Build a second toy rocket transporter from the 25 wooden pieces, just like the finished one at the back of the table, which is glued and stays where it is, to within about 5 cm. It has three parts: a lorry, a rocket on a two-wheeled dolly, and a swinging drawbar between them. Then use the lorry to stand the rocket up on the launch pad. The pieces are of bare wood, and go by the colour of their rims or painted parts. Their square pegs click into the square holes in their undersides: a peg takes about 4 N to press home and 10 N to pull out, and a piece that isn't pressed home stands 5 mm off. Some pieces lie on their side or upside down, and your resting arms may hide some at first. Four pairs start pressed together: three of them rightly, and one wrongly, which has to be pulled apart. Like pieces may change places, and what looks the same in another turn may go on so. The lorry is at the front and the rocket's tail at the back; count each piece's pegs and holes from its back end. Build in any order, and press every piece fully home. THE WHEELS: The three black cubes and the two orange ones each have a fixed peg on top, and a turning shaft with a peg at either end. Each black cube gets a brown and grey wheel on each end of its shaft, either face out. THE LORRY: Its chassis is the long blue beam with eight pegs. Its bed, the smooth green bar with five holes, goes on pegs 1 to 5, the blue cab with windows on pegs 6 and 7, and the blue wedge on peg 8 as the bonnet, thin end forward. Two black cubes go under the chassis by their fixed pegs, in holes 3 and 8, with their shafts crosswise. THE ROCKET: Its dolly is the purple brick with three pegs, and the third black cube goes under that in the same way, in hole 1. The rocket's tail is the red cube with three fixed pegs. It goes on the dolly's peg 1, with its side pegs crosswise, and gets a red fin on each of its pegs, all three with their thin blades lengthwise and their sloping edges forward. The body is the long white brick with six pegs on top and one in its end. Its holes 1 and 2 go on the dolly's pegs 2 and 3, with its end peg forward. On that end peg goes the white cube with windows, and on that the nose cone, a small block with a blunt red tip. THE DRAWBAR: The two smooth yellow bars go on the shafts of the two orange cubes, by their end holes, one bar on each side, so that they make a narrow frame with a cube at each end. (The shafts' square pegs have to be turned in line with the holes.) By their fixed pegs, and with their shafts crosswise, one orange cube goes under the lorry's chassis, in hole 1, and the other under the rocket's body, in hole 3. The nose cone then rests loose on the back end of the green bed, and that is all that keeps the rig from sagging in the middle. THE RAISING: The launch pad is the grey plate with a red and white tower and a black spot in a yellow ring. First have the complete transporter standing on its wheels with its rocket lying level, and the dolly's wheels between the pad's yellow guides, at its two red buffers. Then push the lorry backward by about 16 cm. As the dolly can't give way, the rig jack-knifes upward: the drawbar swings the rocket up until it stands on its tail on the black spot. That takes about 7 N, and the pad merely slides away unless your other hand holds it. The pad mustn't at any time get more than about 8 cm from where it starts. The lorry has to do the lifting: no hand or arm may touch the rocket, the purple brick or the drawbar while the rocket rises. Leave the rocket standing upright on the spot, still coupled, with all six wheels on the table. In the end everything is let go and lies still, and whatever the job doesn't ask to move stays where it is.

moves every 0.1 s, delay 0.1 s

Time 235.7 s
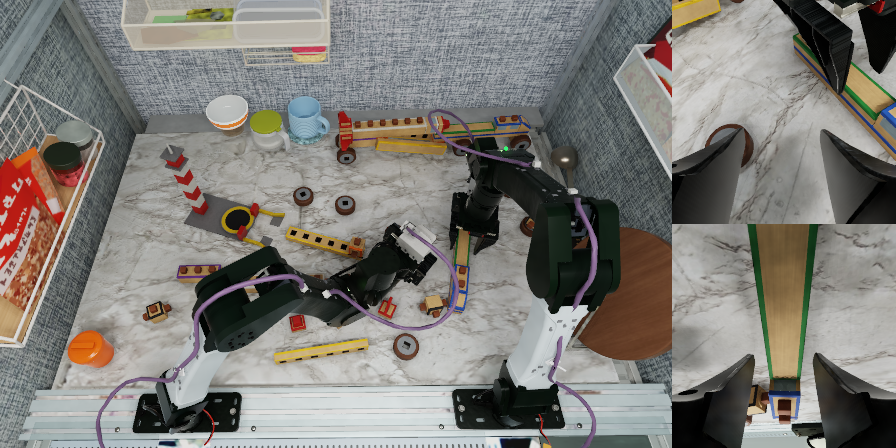C558 R570706363498600504597503476049 L543696362566515574573514433061

hold
L491496496502501507492
L481493492503501515492
L471491488504502522494
L465486486505503526500
L464486485506504527500
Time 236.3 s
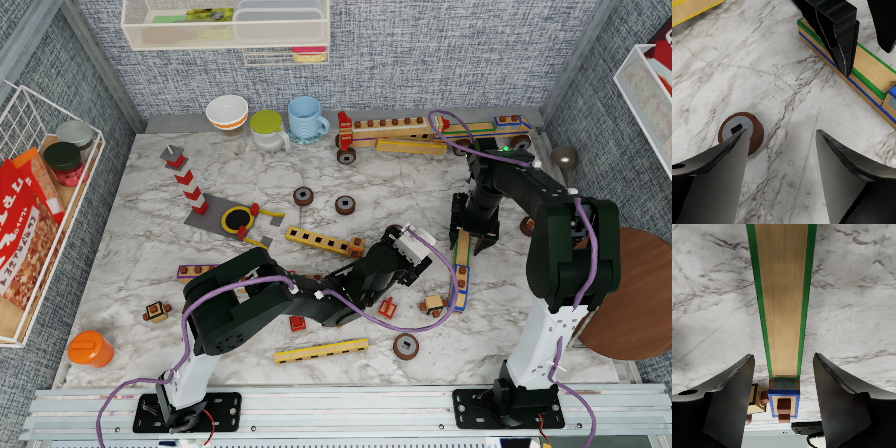C558 R570706363498600504597503476049 L538694360564521573569525432054

L462494485505504530500
L460504484504504532500
L458510484503505534500
R499487500 L456510483503505534500
R499473500 L456509483503506534500
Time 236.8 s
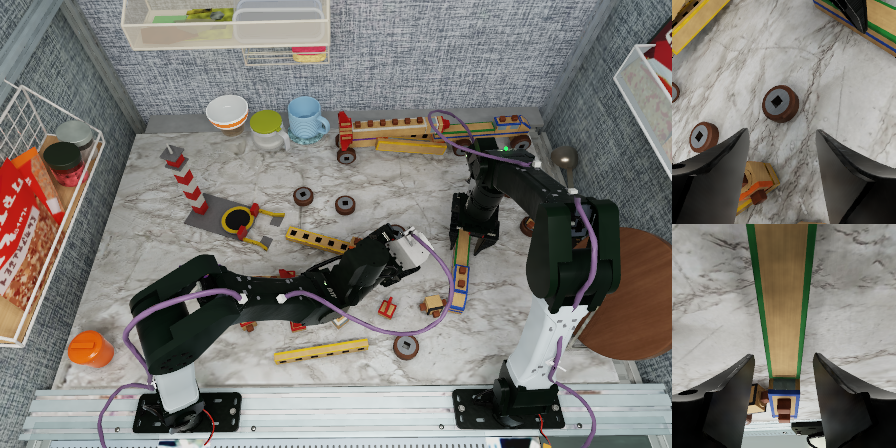C558 R570706363498600503597503476049 L528688356561534572556545431054

R491467494501493500500 L456508483503507533500
R483468486500486500500 L456509482503507533500
R474478476499479499500 L455511482502508533500
R466486472498473499500 L454511481501509533500
R464494471498470499500 L454511481501510533500
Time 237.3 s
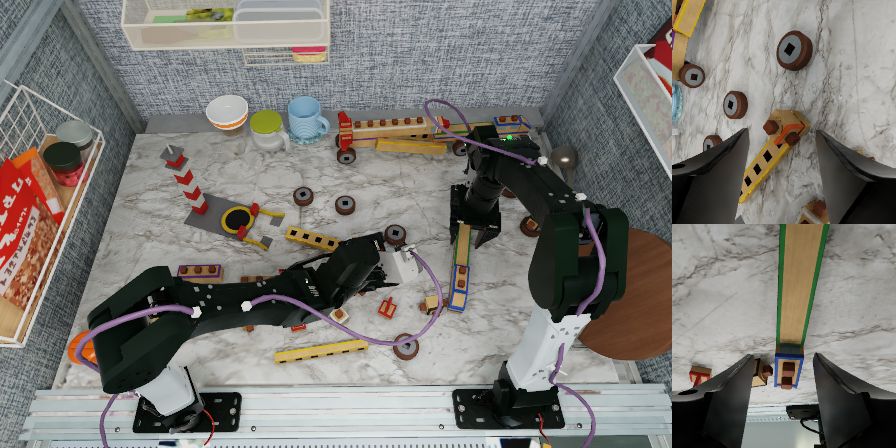C558 R564695360497600505599503490049 L514687350553551568530564429054

R466498470497470498500 L453511480500510533500
R469502468496470498500 L453512481500511533500
R469503468496470498500 L452513480499511533500
R470503468496470498500 L452513480498512533500
R470502468497470498500 L451512480498513533500
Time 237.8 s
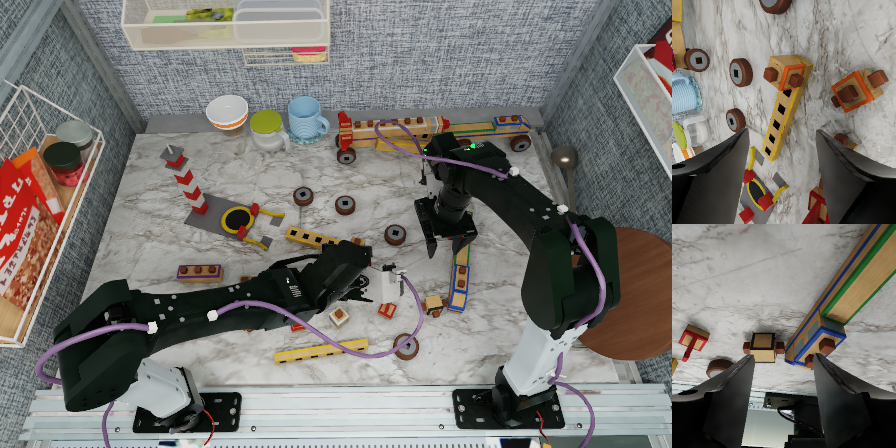C558 R552692352497600504598502522049 L503687345544564563503569428054

R470501468497470497500 L451512481497514532500
R470502468497470497500 L451512480496515532500
R471502468497470497500 L450513479495515531500
R473503469497470497500 L449514479494515531500
R473502470498470497500 L449515479493516531500
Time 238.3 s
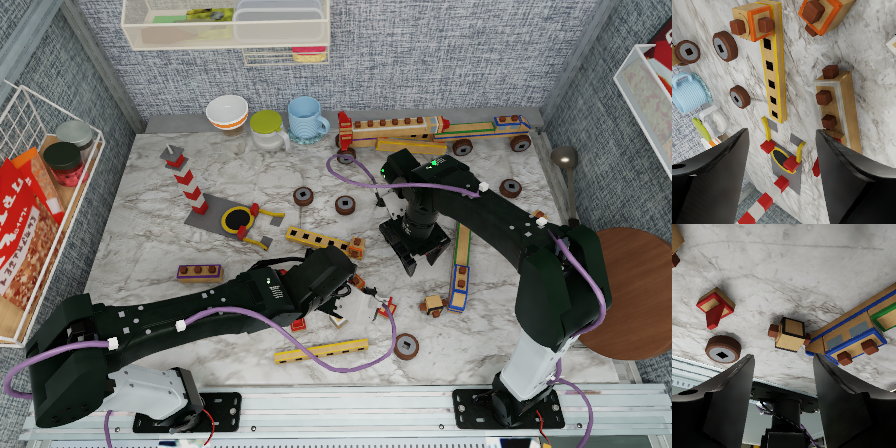C558 R538691343496600503584502555049 L490687340533575557471565430054

R473501470498470497500 L449515479492517531500
R472500471498470497500 L449516478491517530500
R472499472499470497500 L449516477490518530500
R476505478499474498500 L449516476489518529500
R480512484500478498500 L449517476488519529500
